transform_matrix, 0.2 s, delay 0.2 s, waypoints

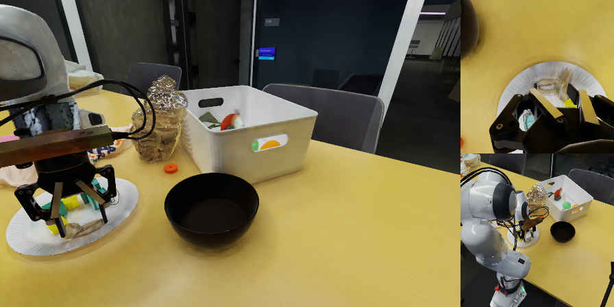R 312 48 19, -12 -22 -97, -88 47 0, 63. Camera 170 -333 332, 78 42 -47, 48 -88 1
matrix: -0.457 -0.881 -0.123 0.312 -0.852 0.473 -0.224 0.048 0.256 0.002 -0.967 0.019; gripper: 0.063

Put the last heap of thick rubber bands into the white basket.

matrix: -0.448 -0.886 -0.118 0.312 -0.857 0.463 -0.227 0.048 0.256 -0.001 -0.967 0.049; gripper: 0.022
